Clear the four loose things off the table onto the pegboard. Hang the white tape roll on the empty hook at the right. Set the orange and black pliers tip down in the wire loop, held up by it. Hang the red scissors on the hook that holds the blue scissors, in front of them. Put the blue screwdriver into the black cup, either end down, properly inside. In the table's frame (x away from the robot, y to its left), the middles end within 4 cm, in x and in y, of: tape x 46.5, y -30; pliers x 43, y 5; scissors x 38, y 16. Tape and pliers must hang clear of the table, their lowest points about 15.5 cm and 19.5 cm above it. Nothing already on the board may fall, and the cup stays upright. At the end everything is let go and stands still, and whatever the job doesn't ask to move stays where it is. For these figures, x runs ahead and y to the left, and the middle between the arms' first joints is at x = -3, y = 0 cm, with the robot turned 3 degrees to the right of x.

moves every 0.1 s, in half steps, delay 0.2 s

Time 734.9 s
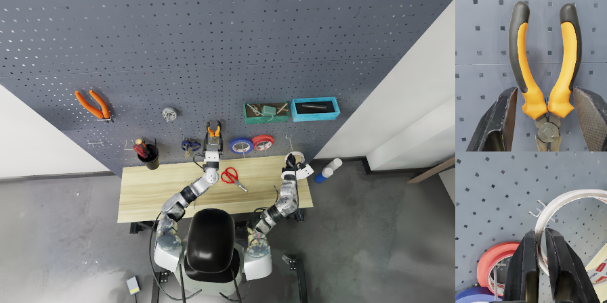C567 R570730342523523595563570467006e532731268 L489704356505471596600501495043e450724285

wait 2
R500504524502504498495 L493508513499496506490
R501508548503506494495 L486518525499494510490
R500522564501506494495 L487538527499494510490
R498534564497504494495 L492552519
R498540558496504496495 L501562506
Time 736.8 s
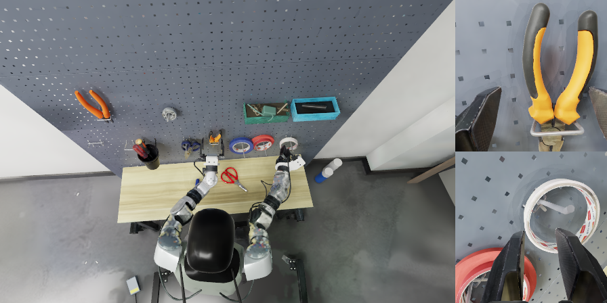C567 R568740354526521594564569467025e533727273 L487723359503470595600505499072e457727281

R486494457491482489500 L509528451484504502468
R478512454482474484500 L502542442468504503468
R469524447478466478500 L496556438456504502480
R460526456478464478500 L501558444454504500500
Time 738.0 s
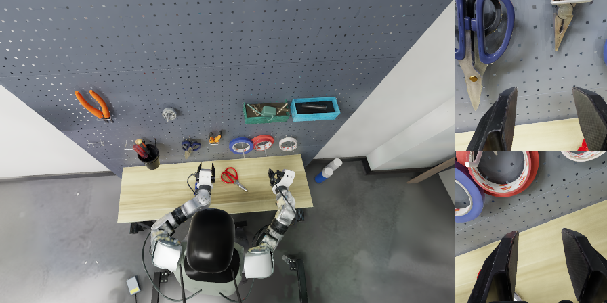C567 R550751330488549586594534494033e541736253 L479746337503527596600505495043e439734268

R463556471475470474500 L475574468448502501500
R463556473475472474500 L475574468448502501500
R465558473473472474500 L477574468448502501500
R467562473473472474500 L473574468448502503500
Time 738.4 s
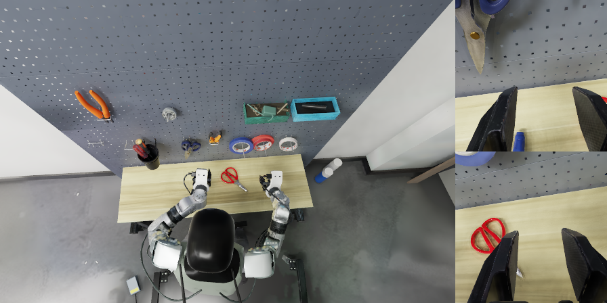C567 R542758326479560577597522509033e543736251 L476754334503548587600504494043e437733268

R470564477475472472500 L473576470448502503500
R468562481475472474500 L473576470448500503500
R470562485477472472500 L475578470448500501500
R473562487477474474500 L475576472450502501500
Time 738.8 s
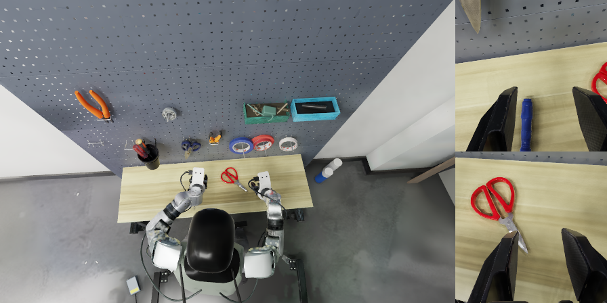C567 R533768322474574562596511527033e545734253 L471764331502570572600504493043e436732269

R489544491486484479500 L482558476464502501500
R496540496488488483500 L484554479468500501500
R496536502491488485500 L488552481470500501500
R496536504491490485500 L490552483470502501500
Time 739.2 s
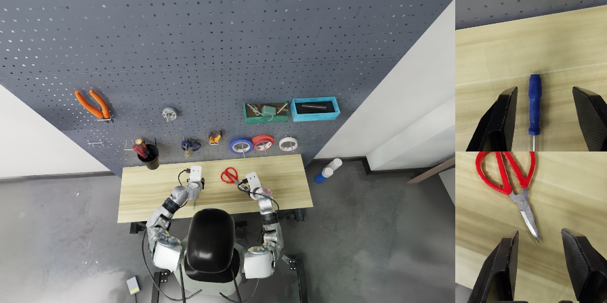C567 R527777319474584548591503542033e544733257 L467773329501584555600503492043e436730273

R498532502491492487500 L492548481474502500500
R504522502495496490500 L496536480480502500500
R509518505497498492500 L498532482484502500500
R509514509497500494500 L498530484484502500500
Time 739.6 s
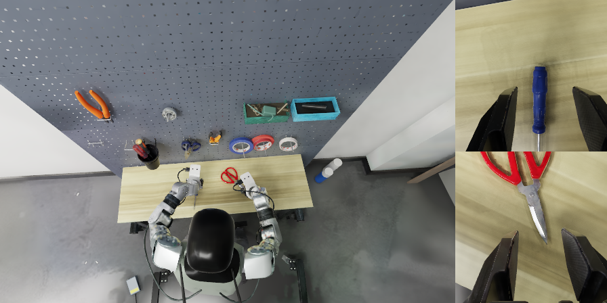C567 R524782319476588541587500550033e543732261 L466779329501590545600502492043e438728276

R507514511497500494500 L499532486484502502500
R509514509497500494500 L497532486486502501500
R507516509499498492500 L497530486486502501500
R507514511499498492500 L495530488486502501500
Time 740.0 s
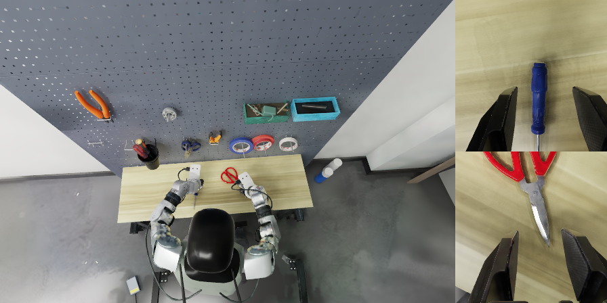C567 R523785319477590537585500553033e541731263 L466782329502592539600501492043e440727278

R509510509 L497524488488502501500
R511504507 L496520484490502503500
R511500507 L496514482492502503500
R511498507 L500512484494502503500
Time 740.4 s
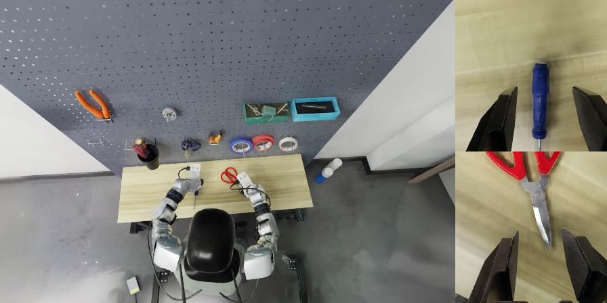C567 R523787320478591535583498556033e540731265 L466784330502593536600501492043e442727279

R511498507 L499510486
R511498507 L501510486
R509498507 L499510488
R507500505 L499508490
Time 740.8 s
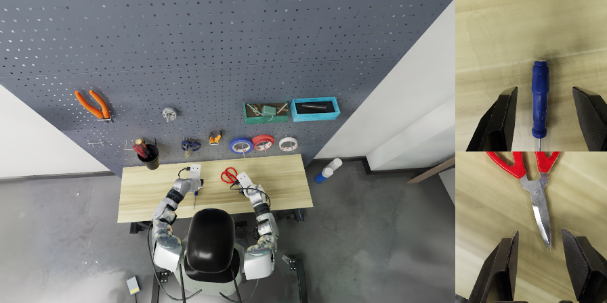C567 R523787320479591536583498555033e540731265 L466785329502594535600501491043e442727279

R504500502 L499506492
L500504496
hold
hold
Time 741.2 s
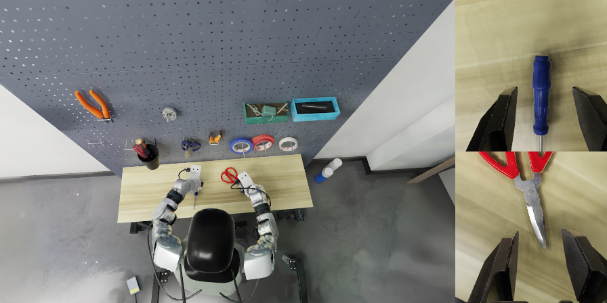C567 R524787321480591536584497554033e540731265 L466786328502594534600502491043e442727279

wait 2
R494516505 L501516508
R489532509500504500500 L500532516500500498500
R489542513 L496542522
R495542515 L490542521
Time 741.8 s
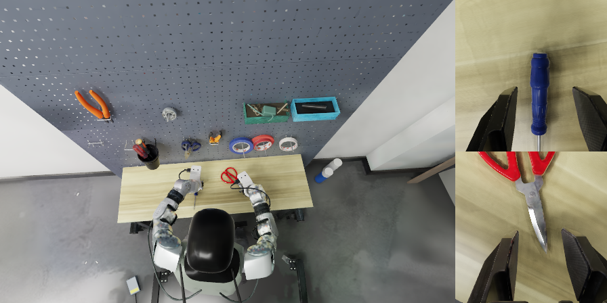C567 R523788321479591537584497554033e539731266 L466788328503595532600500491043e443727280

R501528508 L489528513
R504516502 L487514507
R504510500500500498467 L488506505502500504463
R502510500498500498467 L496506504502502502463
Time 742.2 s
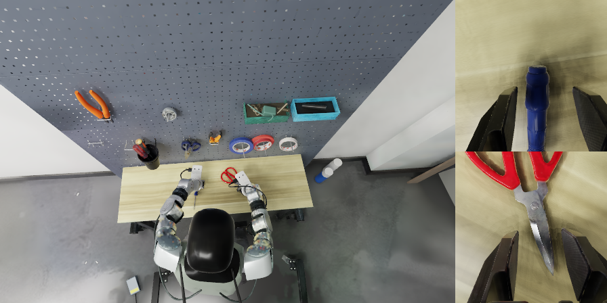C567 R521794323480591537585497553033e534730269 L466794330503595532600499492043e449726283

R500506500500500498480 L499504506502502502477
R502504500500500498487 L498502504502502502487
R502502498500500498487 L496502502502500502488
R502504498500500500487 L496502500502500502488
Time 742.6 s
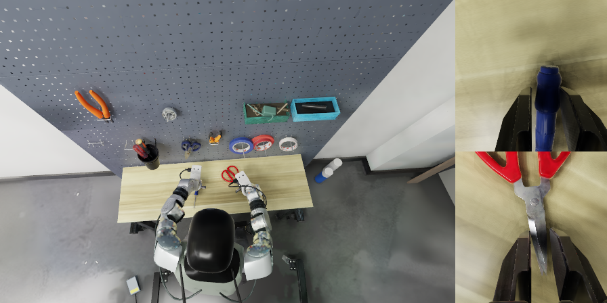C567 R521795323480591537585497553013e533729270 L466794331503595532600500492020e449725283

R500482498 L496472500506500503490
R498462496504498500490 L496444498510500503490
R483438494514496499490 L496406502524498500490
R467422495526494500490 L505380508538496498490
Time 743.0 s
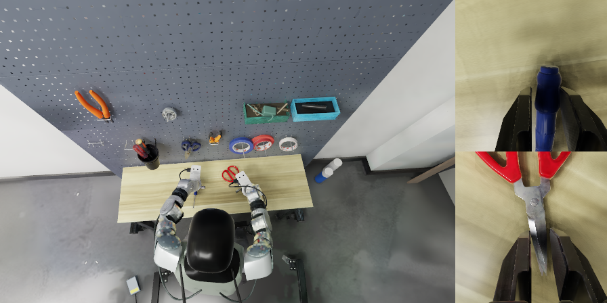C567 R522794323481591537585496552013e534730269 L464793330501594534600502492020e447726281

R453428494530494501490 L501378512542496498490
R451438495530494501490 L500384516540496496490
R453450492526494500490 L491398515536494497490
R455458490524494500490 L487404511534494499490
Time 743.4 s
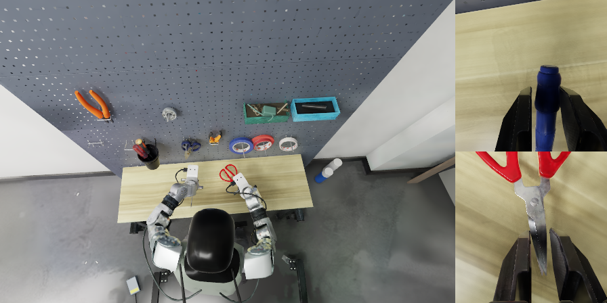C567 R518784321482586548584488553013e538734260 L463777330498586550600505495020e436729274

R453462488524494498490 L485404511534494499490
R454464486526496498490 L483404512534494499490
R452466486526494500490 L479404510534492499490
R452466486526494500490 L477404510532492499490
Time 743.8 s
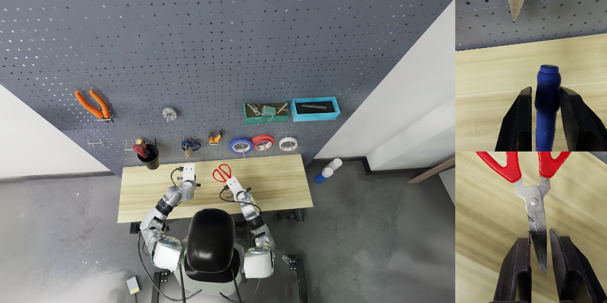C567 R511778319481579559582480553013e537737254 L460761332497575566600506498019e431728270

R451466489526494500490 L475404510532492499490
R463474493518496500490 L483436508522494498490
R463474493518496502490 L481436508522494498490
R461474490520494502490 L477428508524492500490
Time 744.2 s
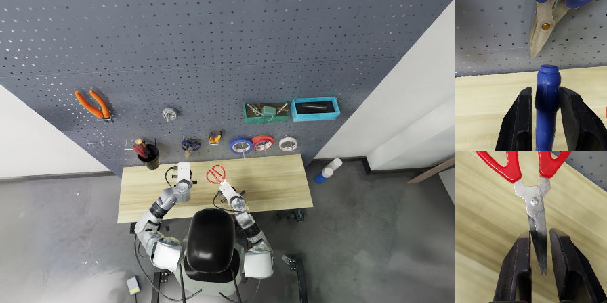C567 R503773316481570569580471552013e534739249 L457746333494562578600506502019e427726269

R450470485524492504490 L471410511530490501490
R463476491518494502490 L478438506522492500490
R461476494518494504490 L477436508522492500490
R459474492520496504490 L473426511526492502490
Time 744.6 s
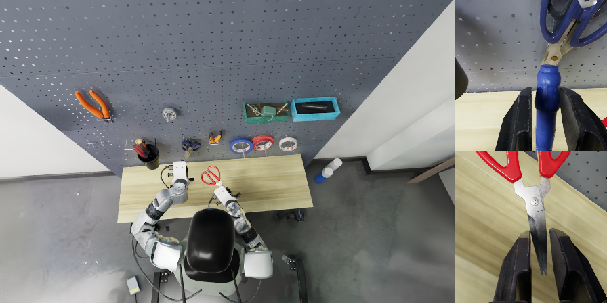C567 R499770315479563575579466551013e533740246 L454736334491553585600507506019e425724269

R451470487525494506490 L465410511530490503490
R463476491516494504490 L477434508522494500490
R465476493516494504490 L475434508522492500490
R461472494519494506490 L471426511526492502490
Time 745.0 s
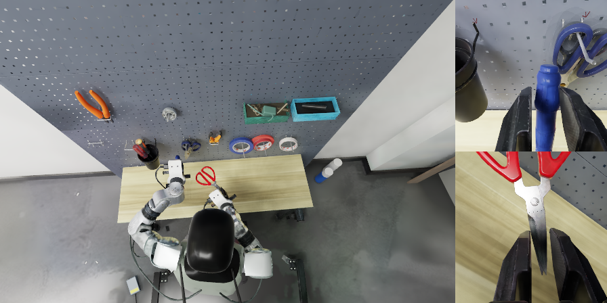C567 R493766314477553581579461548013e531741243 L450724336488540591599507510019e422721269

R453468492525494508490 L463408514532490503490
R465478493516494504490 L473434511524492502490
R465478495516494504490 L471434511524490502490
R464474497519494506490 L465426511528488503490
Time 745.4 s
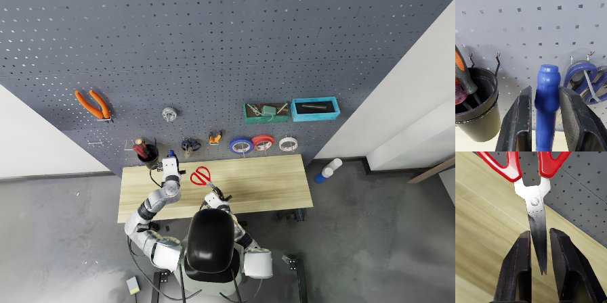C567 R488763314474545586578458546013e530741242 L447715337484530594599507514019e421718269

R458470498523494508490 L457412512533488505490
R456464502525492508490 L451410513535486505490
R456462506527492507490 L449410515537486505490
R461464508525492508490 L451424515532486503490
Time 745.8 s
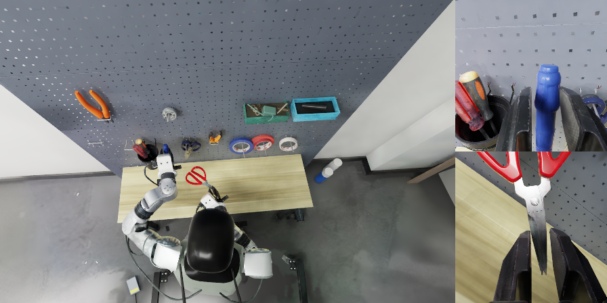C567 R483759314471535589578454543013e529741242 L442704339480516597598507519019e420716270

R459460516527492507490 L445426513537484505490
R458454524529490509490 L439424514543482506490
R463454532529492507490 L437436510543482508490
R473464529523492506490 L444456505535484507490
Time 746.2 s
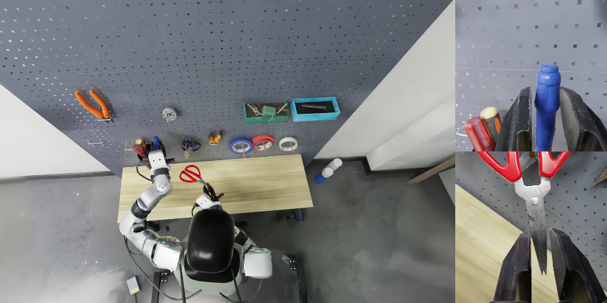C567 R478753317467520592578450538013e527741245 L436693342475498597597505525019e418714270

R480470524517496506490 L456468502529488505490
R484476520513496505490 L464472499524490504490
R487480511509496505490 L472478499518492504490
R489484511508498503490 L476484498514492503490
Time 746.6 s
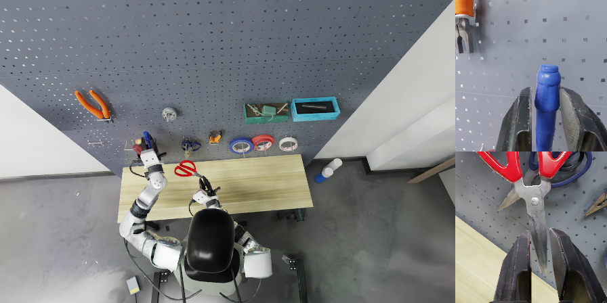C567 R474748323464507593577447534013e526740250 L429687344469480593595503532019e418716268

R489484509507498505490 L478488498512494503490
R491484511506498503490 L480494496510494503490
R491484509507498505490 L480494496510494503490
R489484509507496505490 L482492496512494503490
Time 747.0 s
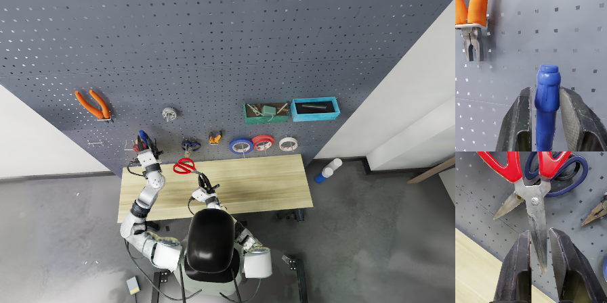C567 R473746326463503593577446533013e525739253 L426686344467474591594501534019e419717267

R491486507506498503490 L484492498510494503490
R492488503 L488494497508496503490
R494492501 L490492497504496502490
R492492499 L489492495
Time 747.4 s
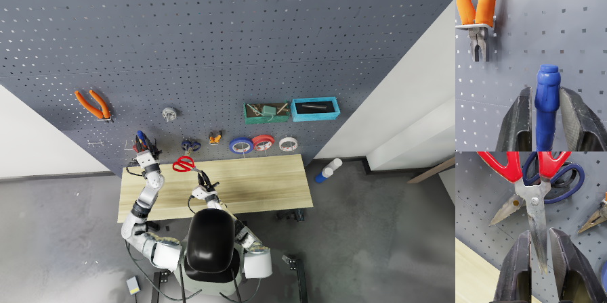C567 R473745328462500593577445532013e524739255 L424686345466470589593500536019e419718266

R492490497 L491492495
R492490497 L492492497
R492490497 L494492497
R494492497 L494494497
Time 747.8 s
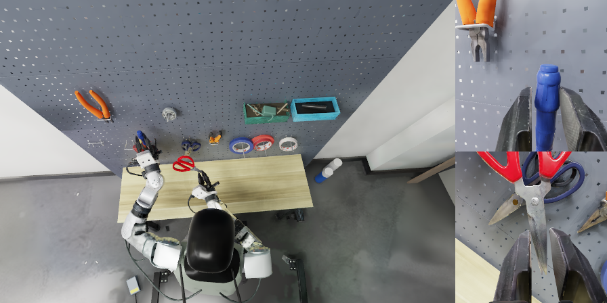C567 R473745328462500593577445531013e524739255 L424686345466469589593500536019e419718266

R496494498 L496496498
R498496498
hold
hold
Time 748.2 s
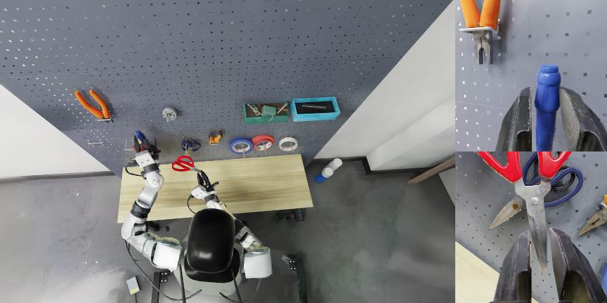C567 R472744328462499593578445531013e524739255 L423686344465468588593500537019e419718266

hold
hold
R499508514498504504490 L505504491506492501490
R499514528497508506490 L509508485512486501490
R502522538496508504490 L513528485512486501490
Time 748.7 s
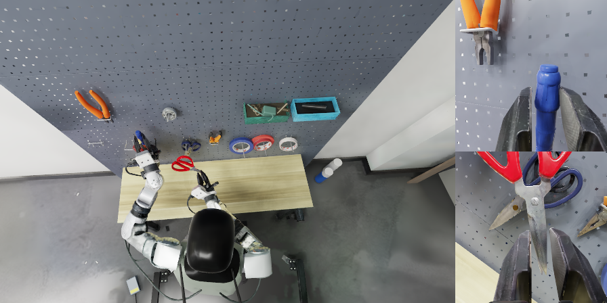C567 R472743328462499592578446531013e524739255 L423686344464468588593500538019e419719266

R508528539496506502490 L515544487510490503490
R512530537 L509566491506494501490
R511528535 L504580498
R510520525 L504556500
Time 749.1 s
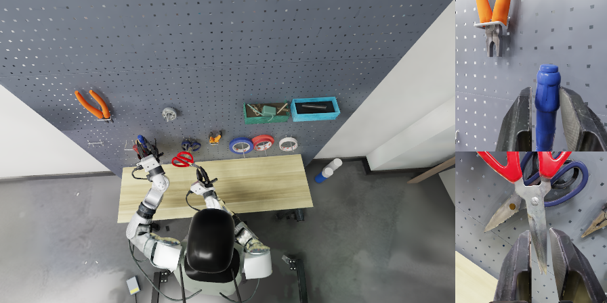C567 R471746333465498593579446529013e520737259 L424691342458462582589498545019e422723265

R512516523 L504556500
R513512527 L506566499
R512510525 L506566501
R509508515 L506562501
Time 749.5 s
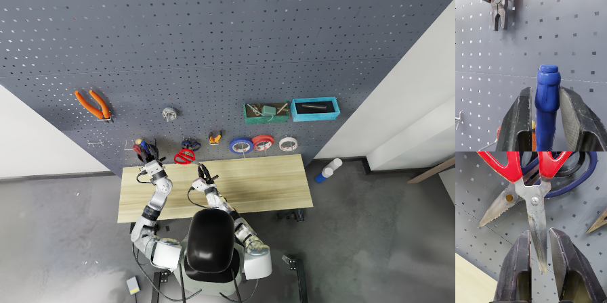C567 R472749338465498593579446529013e519735263 L423702341456461581588497547019e425728263

R509504507 L508566499
R506500501498502502524 L506568499
R508500497498502502524 L508556499
R513500485498502502518 L508532499
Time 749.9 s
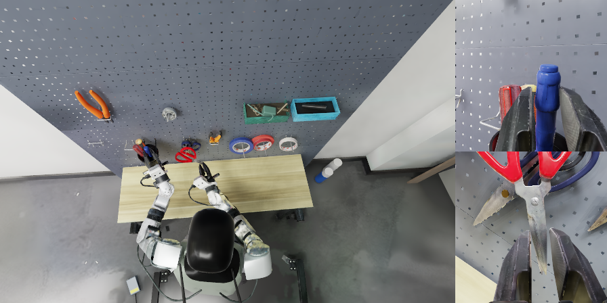C567 R473750339465498593579447529015e518734264 L423713341455461581588497547019e428731261

R518506474 L510516501
R519504466498500498540 L514506497500504500515
R518500460500500498540 L514508495500504500515
R520496452500500498533 L524516476500504500512
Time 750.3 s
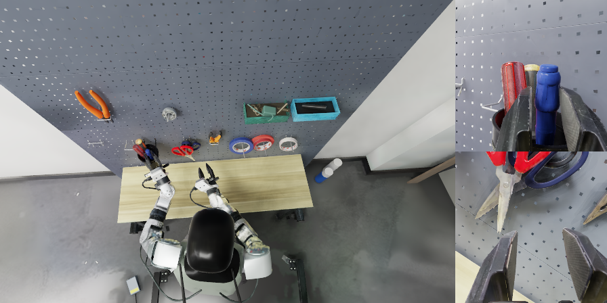C567 R475750336466498594581449529041e521736261 L423718341455461581588498548020e430733260

R521492448500500498514 L534526459
R518478458500500498505 L531522445500504498540
R511468471 L521512446502506498540
R508468481 L513504451502506498535
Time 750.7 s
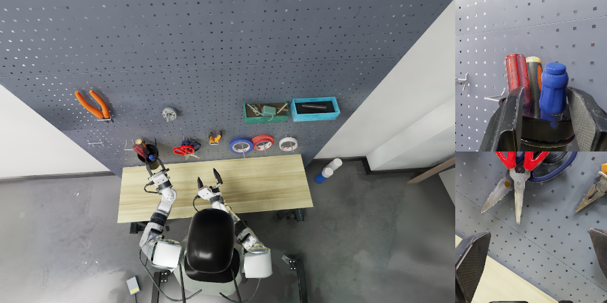C567 R479750327466499594581449529080e526739253 L425721336456461581588499548040e430734257

R507482487 L511502465502504498515
R505490493 L504492480502504496506
R504494496 L499486490
R506498495 L495484492
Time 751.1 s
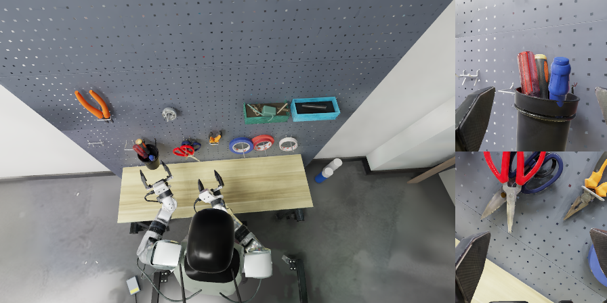C567 R480744324465498594581449529080e529740249 L426722329457461581588499547081e429734250

R506500495 L493490495
R504502498 L495492494
R504502498 L495494494
R504502498 L495492494
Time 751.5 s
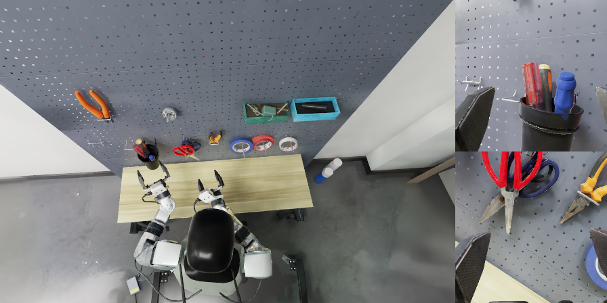C567 R480742324465497594581449528080e529740248 L424718327457459581589498546081e427733249

R504502498 L497496494
R504506498 L500500496
R504510498 L502504498
R504510498 L502506500
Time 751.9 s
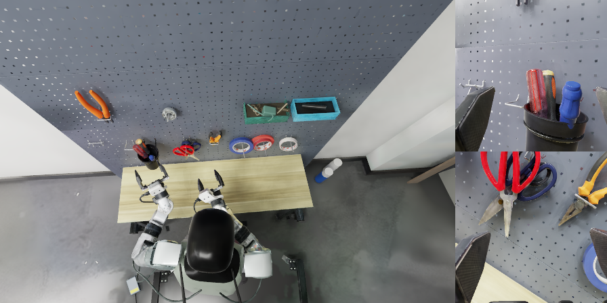C567 R480741323465497594581449528080e529740248 L423716327457459581589498546081e425732248

R504510500 L502508500
R504510500 L502508498
R504508500 L502506498
R502506500 L504504500
